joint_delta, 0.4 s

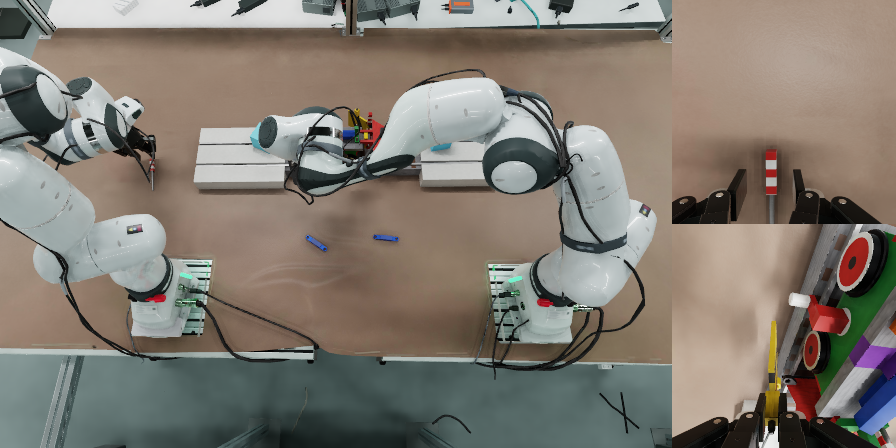R joints 50 43 26 -81 -40 90 -19, 324 -1 153, 25 -52 -82, 96 27 12, 12. L joints 17 8 0 -154 -2 164 8, 407 654 58, 6 1 -100, 18 -98 0, 41. Camera -248 14 1157, 36 2 -93, 1 -100 -2

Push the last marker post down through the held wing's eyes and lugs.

R500500500500500500498488 L492544507516513523485499
